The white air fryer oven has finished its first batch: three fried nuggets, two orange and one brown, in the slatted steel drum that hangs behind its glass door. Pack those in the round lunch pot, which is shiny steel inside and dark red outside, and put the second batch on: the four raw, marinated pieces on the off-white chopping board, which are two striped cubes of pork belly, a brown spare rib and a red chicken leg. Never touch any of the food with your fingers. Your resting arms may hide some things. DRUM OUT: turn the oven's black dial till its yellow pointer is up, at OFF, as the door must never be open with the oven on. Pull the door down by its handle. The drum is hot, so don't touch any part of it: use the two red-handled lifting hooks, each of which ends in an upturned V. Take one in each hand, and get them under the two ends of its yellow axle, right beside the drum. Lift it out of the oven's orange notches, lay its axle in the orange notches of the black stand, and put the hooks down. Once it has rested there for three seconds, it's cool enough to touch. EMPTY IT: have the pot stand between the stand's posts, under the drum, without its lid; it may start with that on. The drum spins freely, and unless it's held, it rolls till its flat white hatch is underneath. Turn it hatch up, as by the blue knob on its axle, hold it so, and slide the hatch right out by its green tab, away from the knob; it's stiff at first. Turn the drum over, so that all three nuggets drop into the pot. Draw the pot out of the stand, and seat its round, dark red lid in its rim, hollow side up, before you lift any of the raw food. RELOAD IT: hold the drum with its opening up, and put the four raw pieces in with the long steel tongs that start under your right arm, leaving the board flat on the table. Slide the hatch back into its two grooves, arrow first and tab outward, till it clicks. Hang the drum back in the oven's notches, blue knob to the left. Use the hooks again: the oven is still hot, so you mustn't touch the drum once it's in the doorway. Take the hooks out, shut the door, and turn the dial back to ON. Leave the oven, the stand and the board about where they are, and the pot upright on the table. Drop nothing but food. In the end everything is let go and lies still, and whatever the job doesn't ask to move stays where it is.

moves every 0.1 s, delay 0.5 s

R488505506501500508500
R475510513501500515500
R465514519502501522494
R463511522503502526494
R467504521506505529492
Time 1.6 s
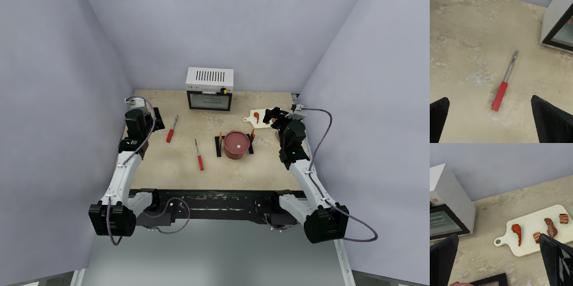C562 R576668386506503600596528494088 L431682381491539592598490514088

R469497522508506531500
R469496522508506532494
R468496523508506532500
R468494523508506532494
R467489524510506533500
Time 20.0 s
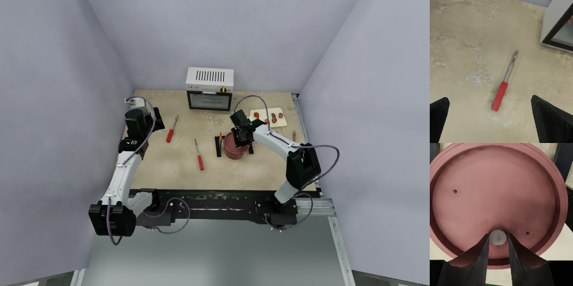C562 R538719366492593537597499523019 L431682381491539592598490514088

R524486458500494500490
R533486464499489499490
R533485473499487499490
R535485475499482500490
R537488475498478500490
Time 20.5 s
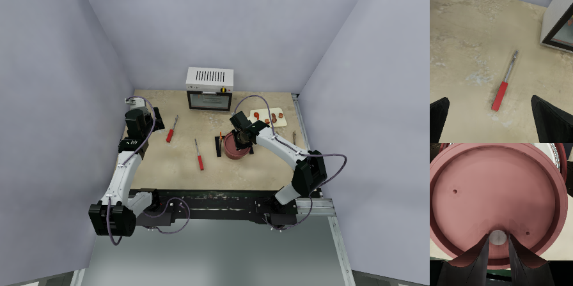C562 R538712358491592537597499524019 L431682381491539592598490514088

R531492476497479499490
R531497475497476499490
R531503474498474500490
R527507475497476500490
R527513476498477501490
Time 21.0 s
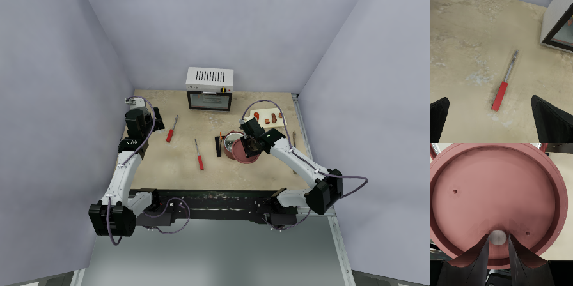C562 R548708348488592538594499534019 L431682381491539592598490514088

R522519478499476501490
R522526478498476502490
R523527481500476502490
R520526485501475503490
R518529486502475504490
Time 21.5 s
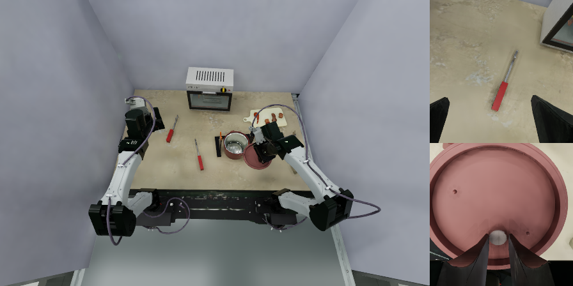C562 R563708341483593534586497551019 L431682381491539592598490514088

R509519492503479504490
R506521494504480505490
R505523497505481505490
R505526496504483505490
R502526498504487504490
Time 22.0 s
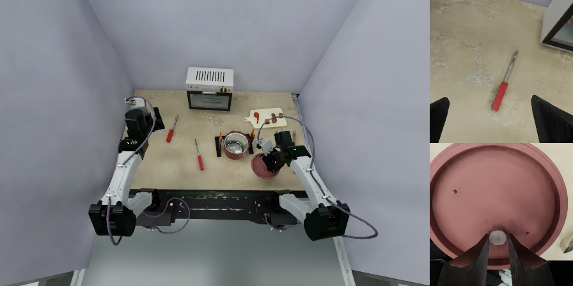C562 R575719333478594525574499567019 L431682381491539592598490514088

R495522503504489505490
R493521504504492505490
R492514505504494505490
R492511505504496505490
R492508505504497505490
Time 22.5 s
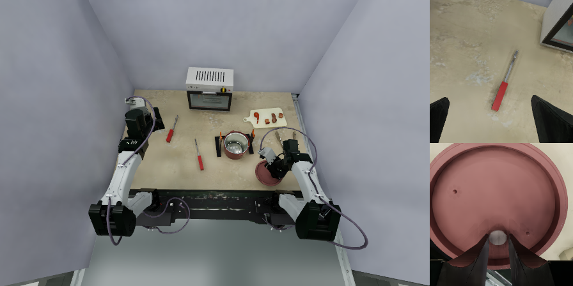C562 R582730329474595520563500578019 L431682381491539592598490514088

R492509503502498505490
R492509501501498505490
R492507502501498505490
R492507501502498505490
R492507501502498505490
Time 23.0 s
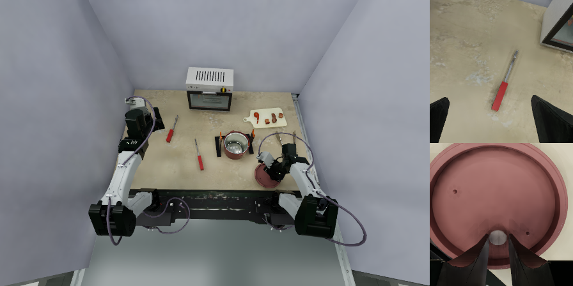C562 R582738329473594520557499582019 L431682381491539592598490514088

R492506500502498505490
R493504500501498504490
R494502499500498504490
R494502498500498504490
R494501498500498504490
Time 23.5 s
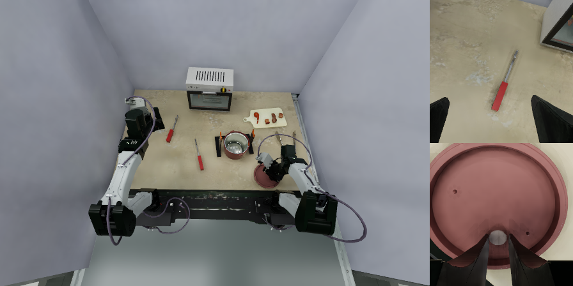C562 R582742329473594521557499582019 L431682381491539592598490514088

R494501498500498503490
R494501498500498503490
R494501498500498503490
R495501498500499503490
R495501498500499503490
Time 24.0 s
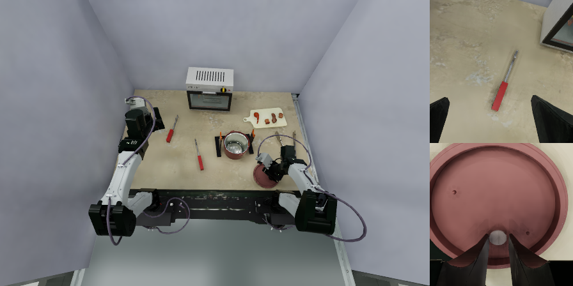C562 R581743330472593522557498582019 L431682381491539592598490514088

R495501498500499503490
R495501498500498503490
R495501498500498503490
R495501498500498503490
R494501498500498503490
R495501498500498503490
R495501498500498503517
R495501498500499503517
R495501498500499503516
R495501495498499503500
R495501494498499503500
R495501494498499503500
R495501494498499503500
R494488494498499503500
R494475494498499503500
R484466496500501504500
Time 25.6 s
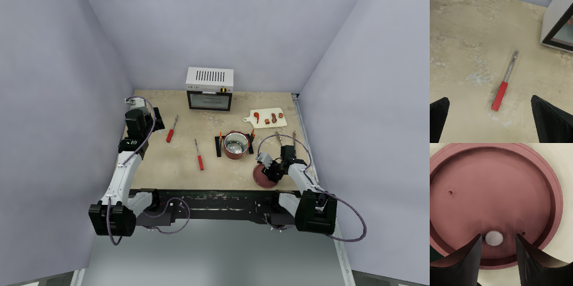C562 R581742331471593523556497583035 L431682381491539592598490514088

R475458502503504505500
R462467504506507507500
R455478502505512508500
R456487503505516508500
R457492508506519508500
R458495511507522508500
R459494514508523509500
R457491517510523509506
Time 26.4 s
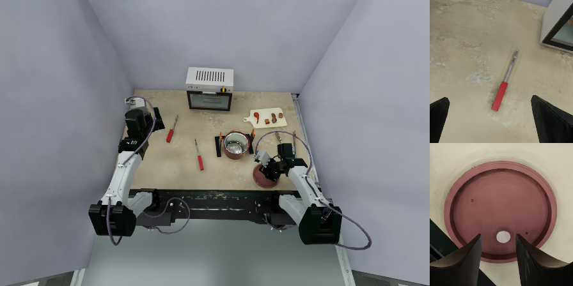C562 R573733331467591526554495584035 L431682381491539592598490514088

R456490520512524510506
R456490521512523510500
R455491522513523511500
R454488523514524512500
R452485523515523512500
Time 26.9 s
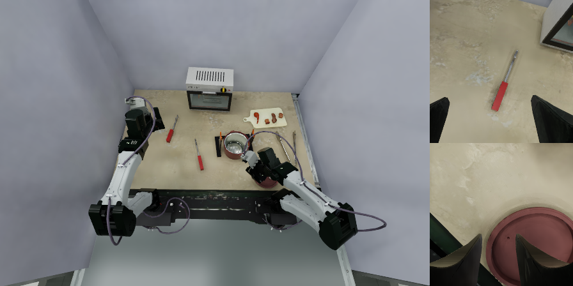C562 R555732330463586534561495579036 L431682381491539592598490514088

R450482524515522514500
R446476527516522516500
R443471529517521517500
R440469528518521518500
R440470526518521518500
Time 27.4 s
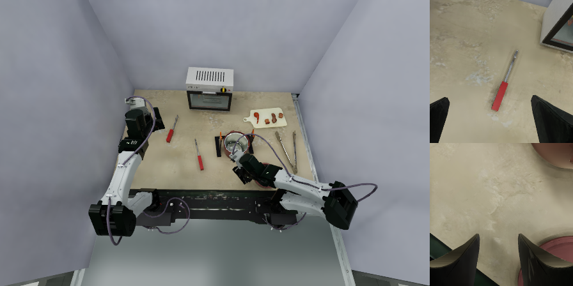C562 R540734331466582546572492569041 L431682381491539592598490514088

R442472524517520517500
R443472523516520517506
R443472523516520517506
R445472521516519517500
R446473519516518516500
